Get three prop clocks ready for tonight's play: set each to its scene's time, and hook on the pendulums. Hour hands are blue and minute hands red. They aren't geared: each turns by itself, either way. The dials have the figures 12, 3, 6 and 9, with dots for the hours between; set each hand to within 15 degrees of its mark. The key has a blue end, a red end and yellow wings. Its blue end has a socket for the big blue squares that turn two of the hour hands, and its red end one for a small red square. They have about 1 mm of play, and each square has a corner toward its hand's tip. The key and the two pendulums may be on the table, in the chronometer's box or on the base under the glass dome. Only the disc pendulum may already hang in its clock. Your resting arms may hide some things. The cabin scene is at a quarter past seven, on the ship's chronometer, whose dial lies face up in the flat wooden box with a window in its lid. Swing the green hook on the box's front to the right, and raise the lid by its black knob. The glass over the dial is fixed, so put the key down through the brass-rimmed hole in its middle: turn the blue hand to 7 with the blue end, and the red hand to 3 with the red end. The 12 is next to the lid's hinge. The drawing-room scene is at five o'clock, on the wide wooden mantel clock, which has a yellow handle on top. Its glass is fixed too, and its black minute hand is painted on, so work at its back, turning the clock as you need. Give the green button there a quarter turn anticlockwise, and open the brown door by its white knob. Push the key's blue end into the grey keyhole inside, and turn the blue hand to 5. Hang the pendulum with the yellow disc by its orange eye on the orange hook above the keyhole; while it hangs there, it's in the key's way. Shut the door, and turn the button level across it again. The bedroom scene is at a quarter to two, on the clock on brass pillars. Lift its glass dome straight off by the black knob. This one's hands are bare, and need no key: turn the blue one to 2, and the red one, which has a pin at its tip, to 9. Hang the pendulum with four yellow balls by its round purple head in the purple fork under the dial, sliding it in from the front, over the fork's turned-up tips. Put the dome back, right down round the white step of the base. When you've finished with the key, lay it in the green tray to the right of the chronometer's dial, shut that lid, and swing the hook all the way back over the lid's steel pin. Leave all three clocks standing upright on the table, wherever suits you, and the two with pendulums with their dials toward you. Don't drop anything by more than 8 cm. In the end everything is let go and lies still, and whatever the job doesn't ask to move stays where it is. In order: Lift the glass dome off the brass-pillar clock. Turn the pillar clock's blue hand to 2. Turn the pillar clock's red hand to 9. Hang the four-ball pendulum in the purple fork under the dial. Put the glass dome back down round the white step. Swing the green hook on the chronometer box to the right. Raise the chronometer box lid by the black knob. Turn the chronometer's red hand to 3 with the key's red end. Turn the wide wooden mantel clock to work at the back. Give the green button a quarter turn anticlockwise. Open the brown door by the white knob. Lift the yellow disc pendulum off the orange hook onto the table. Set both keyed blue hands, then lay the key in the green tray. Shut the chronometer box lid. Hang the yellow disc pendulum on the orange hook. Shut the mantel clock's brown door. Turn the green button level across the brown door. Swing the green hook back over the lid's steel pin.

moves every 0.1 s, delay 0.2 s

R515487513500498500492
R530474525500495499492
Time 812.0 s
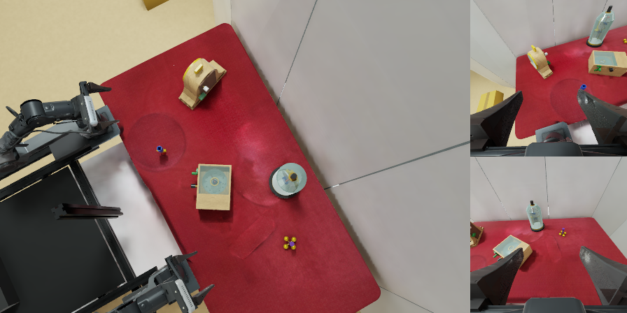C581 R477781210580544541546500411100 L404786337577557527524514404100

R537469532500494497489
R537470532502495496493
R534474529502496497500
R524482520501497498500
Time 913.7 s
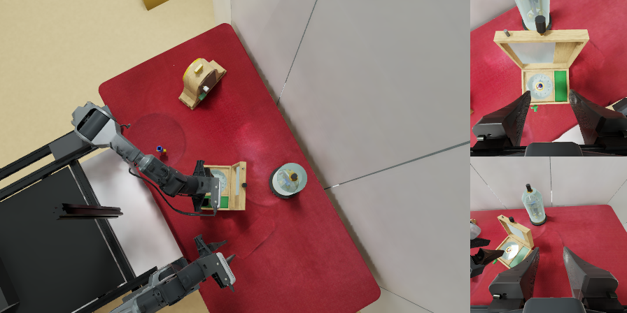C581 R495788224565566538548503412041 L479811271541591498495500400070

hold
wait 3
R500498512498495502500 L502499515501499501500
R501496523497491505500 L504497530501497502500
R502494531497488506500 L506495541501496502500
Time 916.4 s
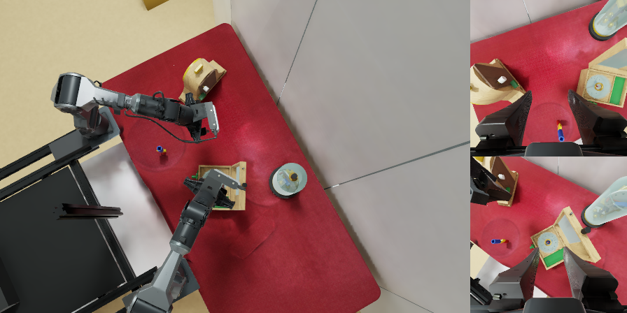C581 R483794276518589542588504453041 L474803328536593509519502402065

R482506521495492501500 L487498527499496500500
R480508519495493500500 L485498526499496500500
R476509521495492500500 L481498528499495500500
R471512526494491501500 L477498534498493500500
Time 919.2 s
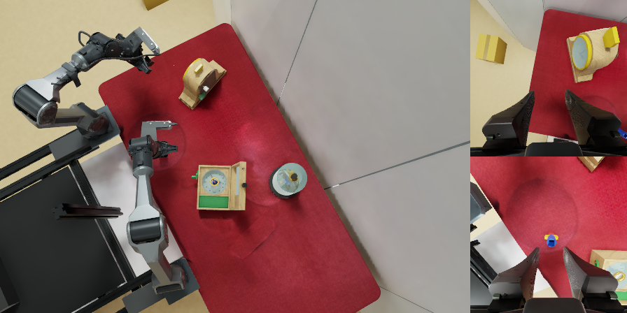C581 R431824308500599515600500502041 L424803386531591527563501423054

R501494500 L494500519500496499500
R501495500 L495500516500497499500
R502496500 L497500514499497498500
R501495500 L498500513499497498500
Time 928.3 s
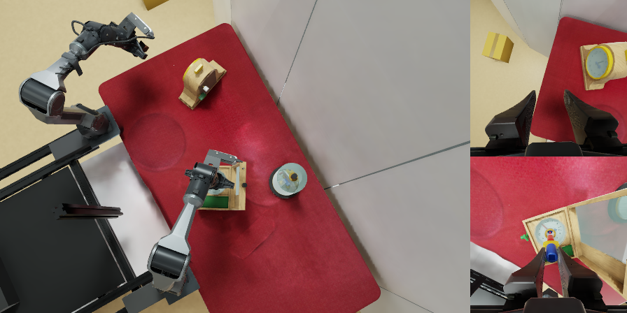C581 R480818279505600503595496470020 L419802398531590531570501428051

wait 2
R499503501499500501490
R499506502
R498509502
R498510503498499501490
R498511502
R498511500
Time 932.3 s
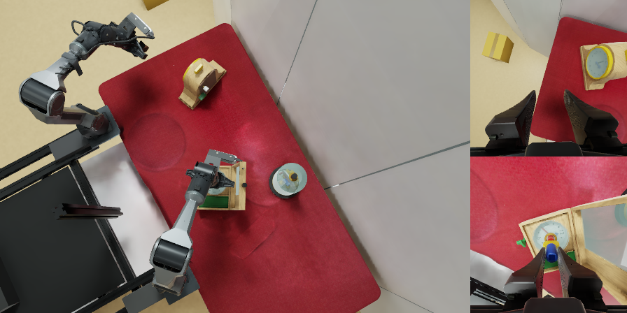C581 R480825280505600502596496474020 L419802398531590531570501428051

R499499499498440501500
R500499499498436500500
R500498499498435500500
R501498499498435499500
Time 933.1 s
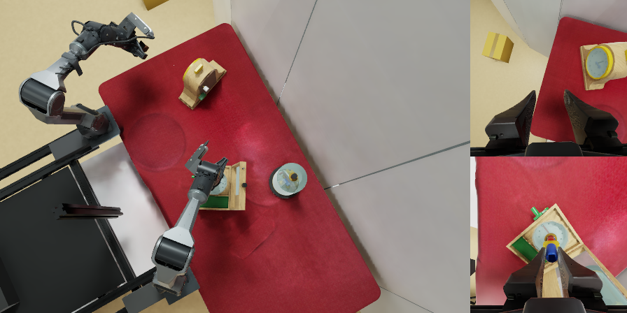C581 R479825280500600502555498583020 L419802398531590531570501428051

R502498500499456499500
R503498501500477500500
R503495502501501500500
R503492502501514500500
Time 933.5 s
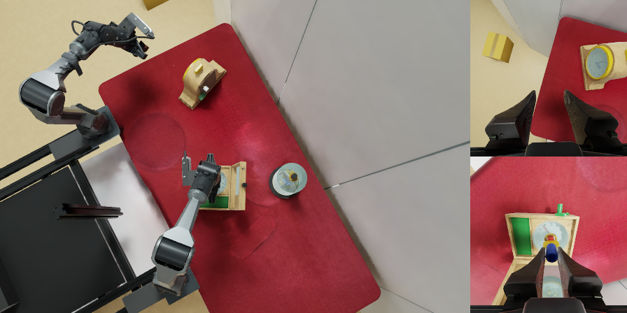C581 R479825280500600501493499600020 L419802398531590531570501428051

R503486502501515500500
R502481503502512500500
R501483502501512500500
R501487501501515501500
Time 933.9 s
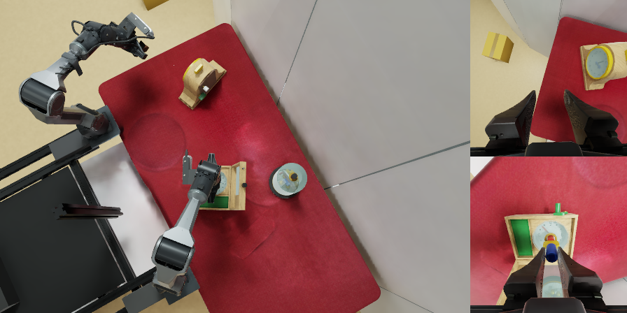C581 R479824280500600501505499600020 L419802398531590531570501428051

R501490501501534501500
R501490501501550501500
R500490501501563502500
R500490501501566502500
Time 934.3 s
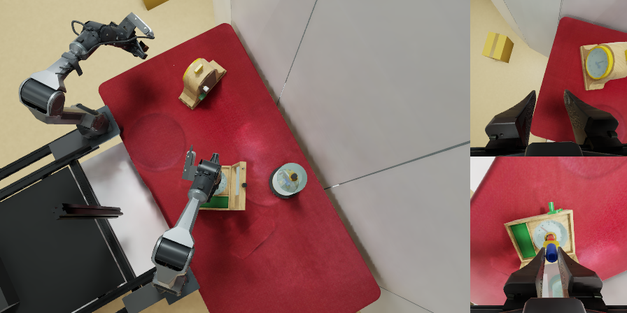C581 R479823280500600501527499596020 L419802398531590531570501428051

R500490501501567502500
R500490501501567501500
R500490501502567501500
R500491501502567501500
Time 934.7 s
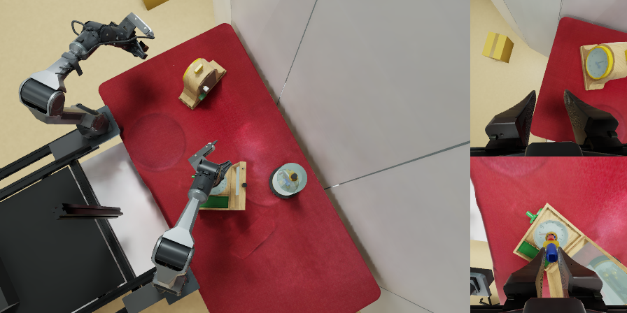C581 R480823280500600501589499545020 L419802398531590531570501428051

R500491500501546501500
R500491500501524501500
R500491500501507500500
R499491500
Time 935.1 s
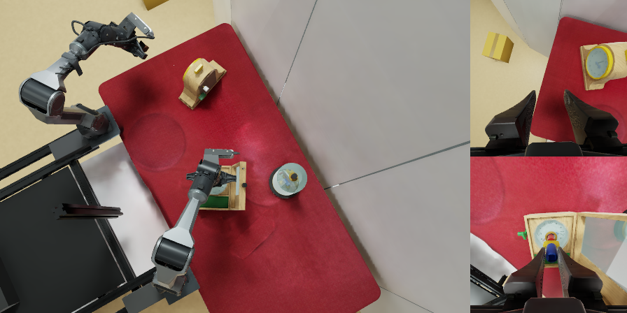C581 R480823280501600500599499490020 L419802398531590531570501428051

R499491500
R500491500
R500492500
R500494501
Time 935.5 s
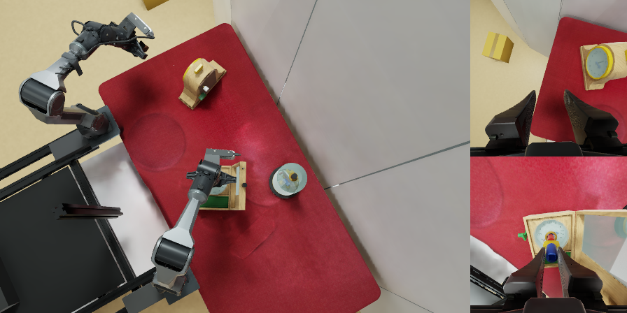C581 R480822280501600501599499489020 L419802398531590531570501428051

R499496501
R500498501
hold
hold
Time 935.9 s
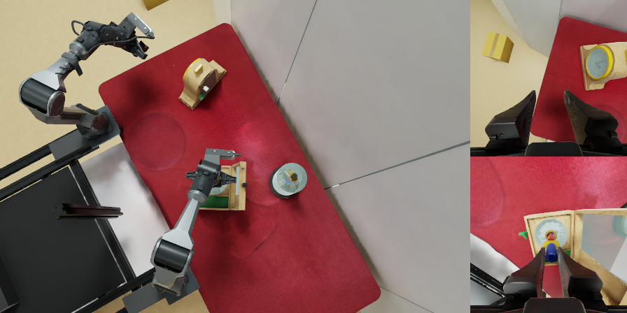C581 R480821280501600500599499488020 L419802398531590531570501428051

hold
R500503502
R500506502500500501500
R500508502
R500509501
R500511501
R500513501499501501500
R500514500
R500514499
R500512499
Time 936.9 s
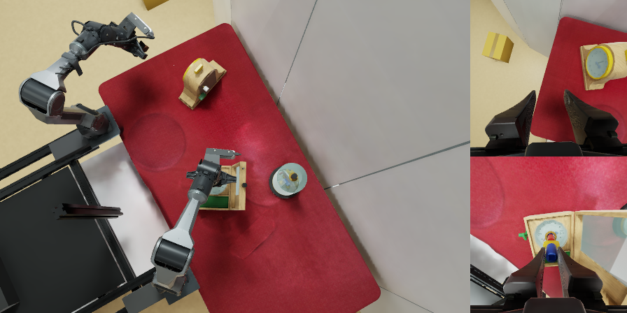C581 R480822281501600501599499488020 L419802398531590531570501428051

R499511499
R499510498
R499509498
R499509498
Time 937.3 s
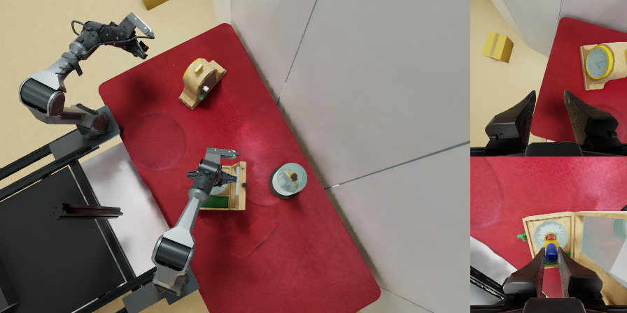C581 R481823281501600501599499488020 L419802398531590531570501428051

R499509498
R499507499
R499505499
R500502499
hold
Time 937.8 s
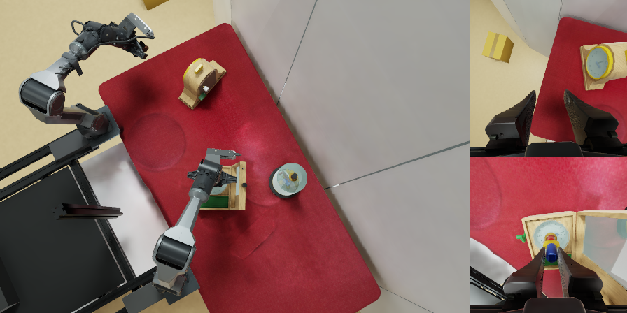C581 R480824281501600500599499488020 L419802398531590531570501428051

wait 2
R499498499501493499500
R498494500501487499500
R498494500501482499500
R498495500501480499500
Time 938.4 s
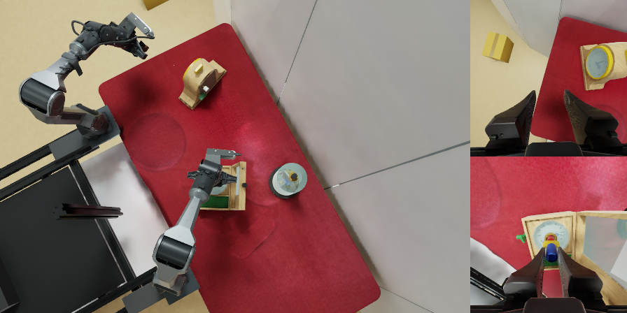C581 R480825281501600500600499490020 L419802398531590531570501428051

R499495499501480499500
R500496499500480499500
R500496499500480499500
R500496500500480499500
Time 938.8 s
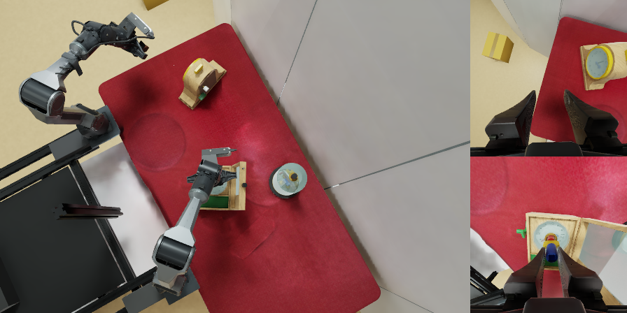C581 R480825281500600501599499510020 L419802398531590531570501428051

R500496500500468498500
R501496500500456498500
R501496500500447498500
R500496500500443498500
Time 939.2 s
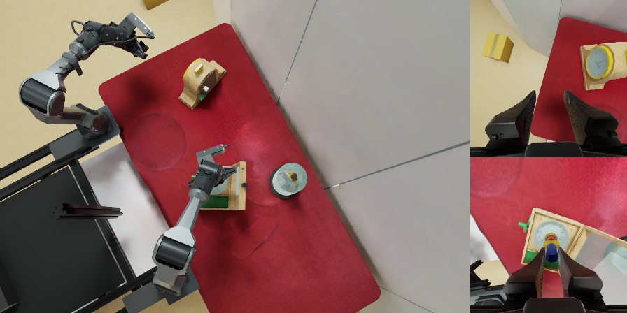C581 R480825281500600501590499543020 L419802398531590531570501428051

R500495501501461498500
R499495501501478498500
R500494501501500499500
R500493501501512499500
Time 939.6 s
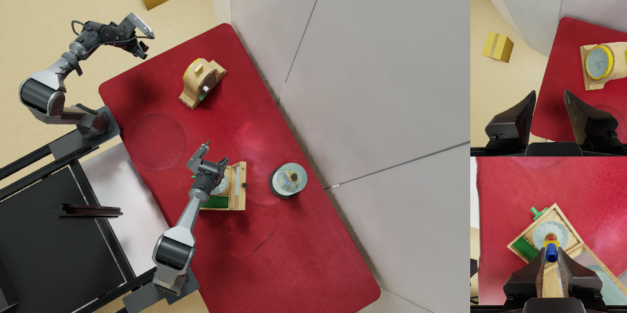C581 R480825280499600501563499578020 L419802398531590531570501428051

R500491501501513499500
R501489501501509499500
R501488501501504499500
R501486501
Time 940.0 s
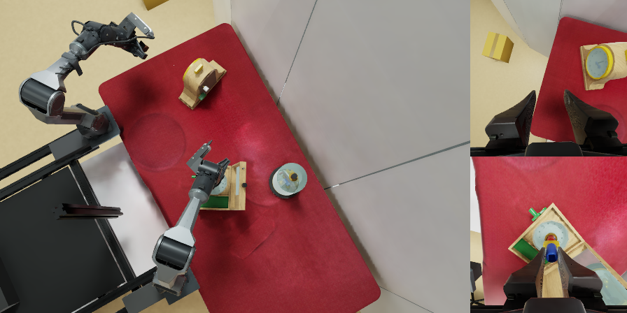C581 R480825280500600501569499572020 L419802398531590531570501428051

R501482500
R500480500
R501483500
R501486502
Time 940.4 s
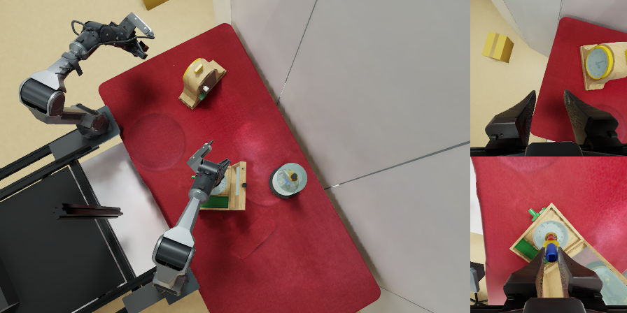C581 R480823280499600501571500571020 L419802398531590531570501428051

R501489502
R501489502
R501489502
R501490502
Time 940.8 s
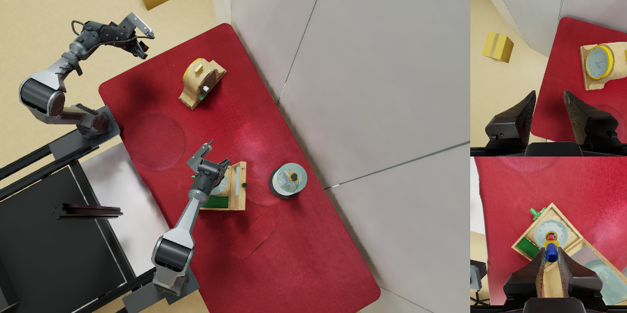C581 R480822280499600501571500571020 L419802398531590531570501428051

R500492502
R500495501
R500497501
hold
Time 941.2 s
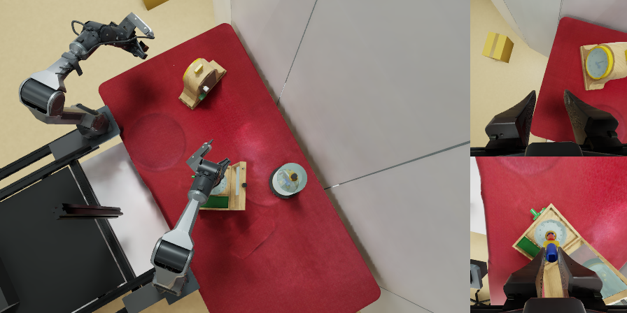C581 R480820280500600502571499570020 L419802398531590531570501428051

hold
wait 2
R494491502501504500490
R488481505502508500490
R476479509504514500490
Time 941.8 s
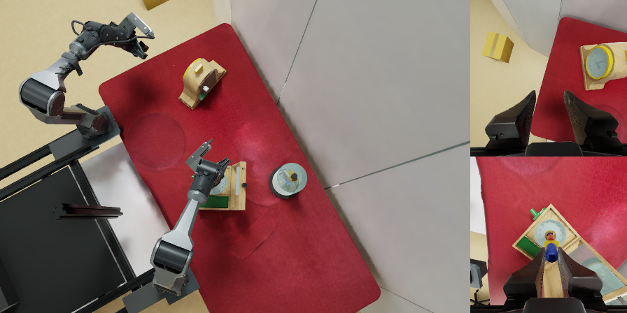C581 R479819281500600502571498570020 L419802398531590531570501428051

R468482511505519501490
R463486511506522502490
R461487509506523503490
R461493507505523503490
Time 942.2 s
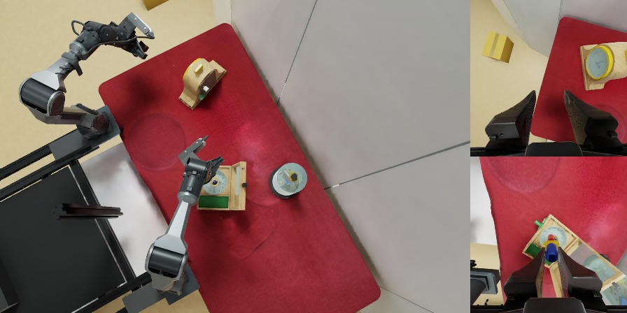C581 R472812284502600507581495559020 L419802398531590531570501428051

R460499505503523504490
R463514505499522504490
R465525505496520504490
R474527503495516504490
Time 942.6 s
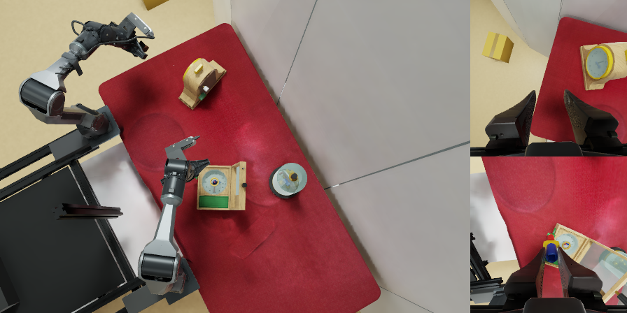C581 R459809286502599510593495537020 L419802398531590531570501428051

R473531501493516503490
R471532500493517502490
R474528499494514502490
R477527498495513501490
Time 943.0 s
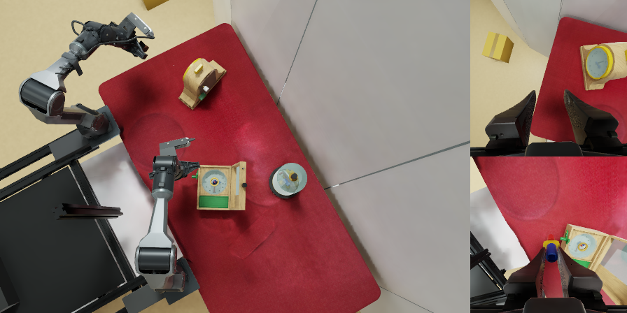C581 R448816287501600504599499516020 L419802398531590531570501428051

R481525497495511501490
R482524497495511501490
R485522497496509501490
R489517498497506501490
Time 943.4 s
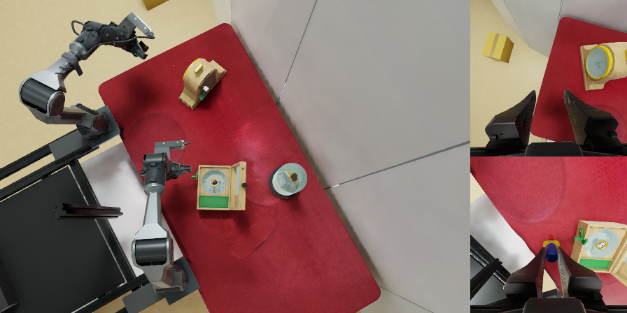C581 R442822286501600500600499505020 L419802398531590531570501428051

R493516498498504501490
R496516499
R497518499
R497518498
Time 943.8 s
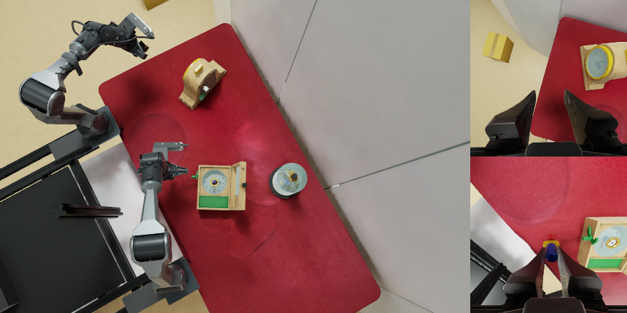C581 R439825286501600498600499498020 L419802398531590531570501428051

R496518498
R497517498499501501490
R497514499
R498512498
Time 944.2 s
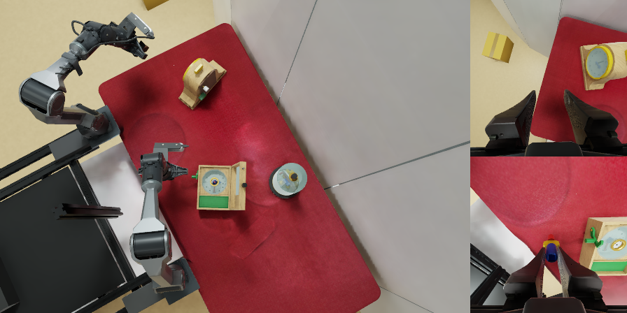C581 R439828286501600498600499498020 L419802398531590531570501428051

R498510498
R498509498
R498509498
R498508497
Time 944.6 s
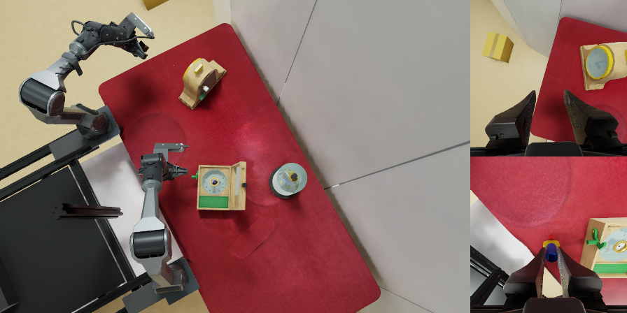C581 R439829286501600498600499498020 L419802398531590531570501428051

R498507498
R498504499
R499502500
hold
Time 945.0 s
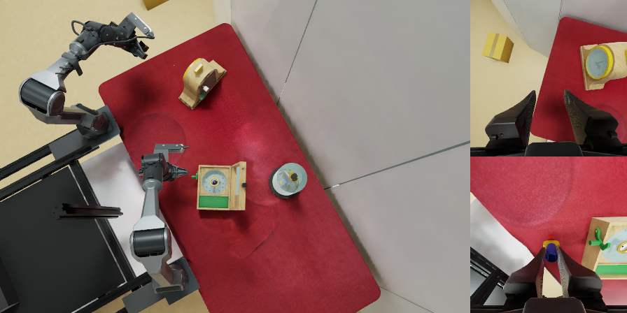C581 R439831286501600497600499497020 L419802398531590531570501428051

hold
hold
R500502500500501500509
R501505500
R502505511
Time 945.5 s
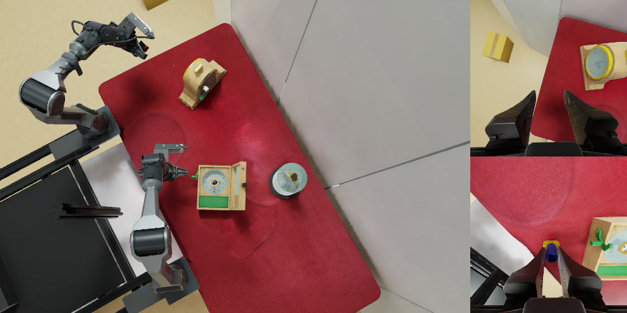C581 R438832286500600497600499497020 L419802398531590531570501428051

R503503523
R503503533
R503506535
R504513533
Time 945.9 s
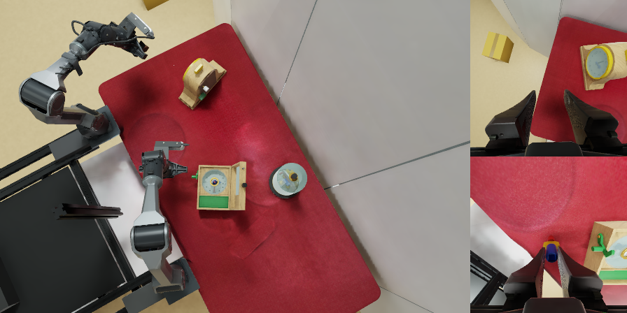C581 R438833290500600497600499496020 L419802398531590531570501428051

R504518531
R504521525
R504521519
R503519514
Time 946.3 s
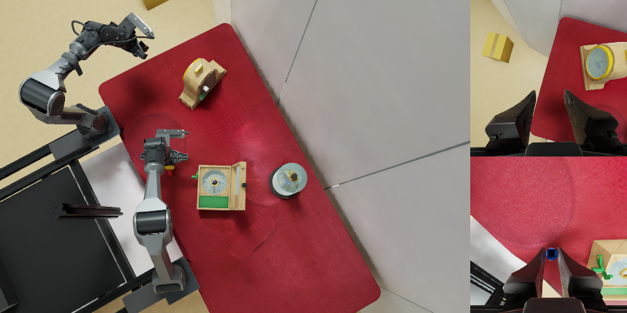C581 R438838302500600498600500496020 L419802398531590531570501428051

R503513508
R503511505
R503510505
R503510505
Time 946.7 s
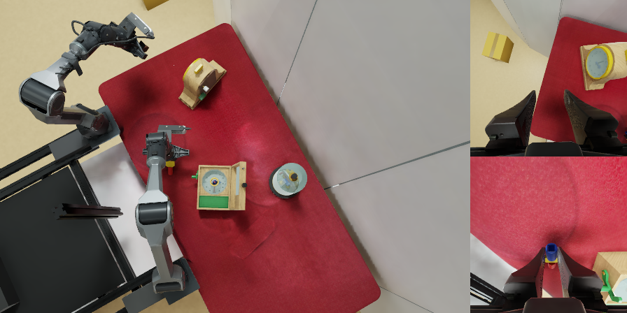C581 R438843305500600497600500496020 L419802398531590531570501428051

R503511505
R503510505
R503509505
R503508506
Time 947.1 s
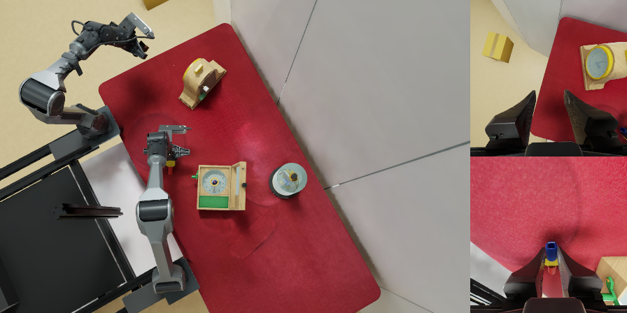C581 R438847305500600496600499496020 L419802398531590531570501428051

R503506505
R503503504
R503501504
R503501504
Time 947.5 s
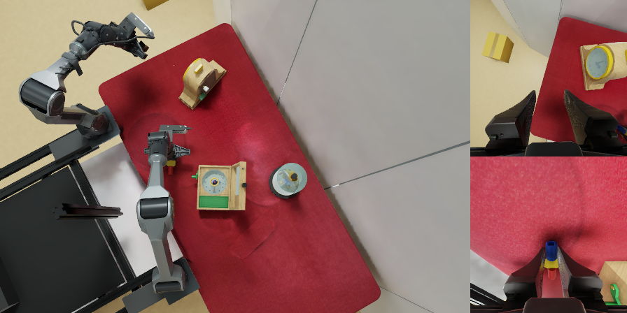C581 R438849306500600496600499496020 L419802398531590531570501428051

R503501504
R503500504
R503500503
R503500503
R502500502
hold
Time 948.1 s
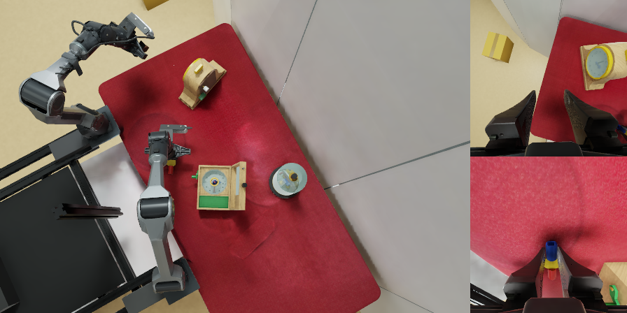C581 R439849306500600496600500496020 L419802398531590531570501428051

hold
hold
R500501500501500499517 L515498497496500501500
R500500500501500499517 L529497494493501502500
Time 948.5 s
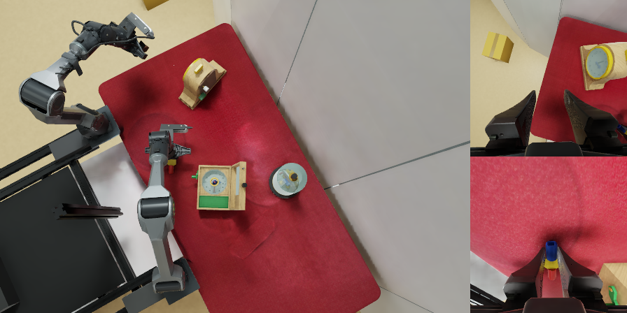C581 R439849307500600496600500496020 L419802398531590531570501428051

R500499499500500500509 L539496490490501503500
R500499496 L540498487490501504493
R500499496 L539498485490500505493
R500499497 L538499484491499505500
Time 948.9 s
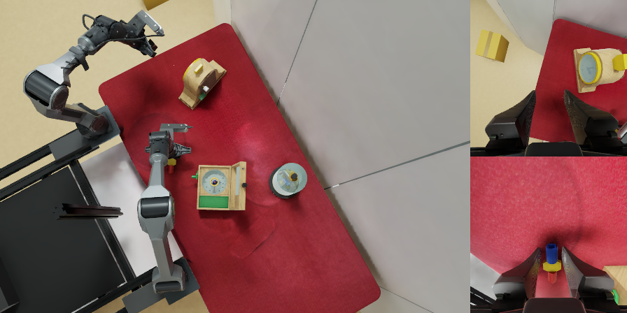C581 R439849308500600498600500496036 L429801397530592525569497427049

R499489499 L537499482492498506500
R499481500501499500500 L536500480493498507500
R498473500 L535500480494498507500
R499470502 L533501478496497508493
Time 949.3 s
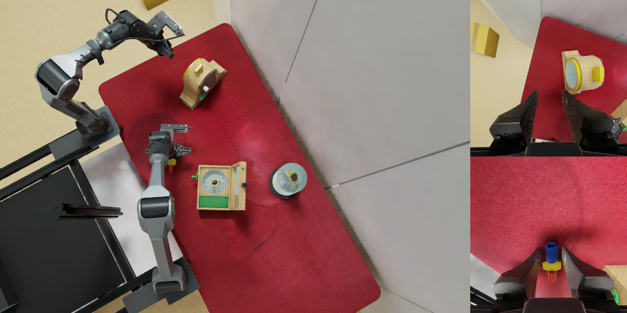C581 R439849307500600497600500496036 L443800393526595516569493428044

R499470502 L532502476497497508493
R499473503 L529502476497497507500
R498479503 L519501483498497506500
R498486502 L514501485499497505500
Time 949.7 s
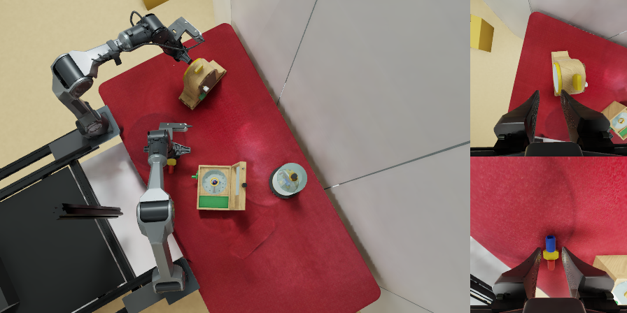C581 R439841307500600497600500496036 L458800385519598512571495430038

R498492502 L512501486500497505500
R498494502 L511501486500498505500
R498494502 L509501488500498504500
R498495502 L507501490500499504500
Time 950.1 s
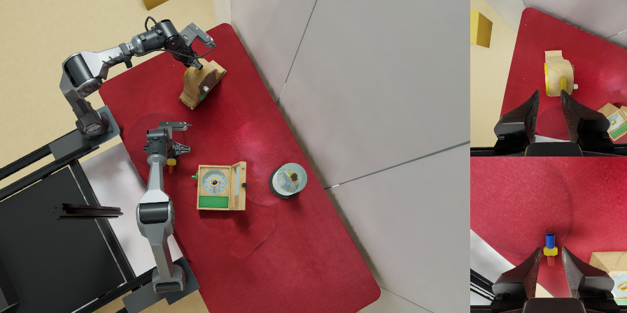C581 R440839307500600497600500496036 L463801381515598511573497432038

R498495502 L505500492500499503500
R498495502 L504500493500499503500
R498496501 L503500493500499503500
R498497501 L504500493501499503500
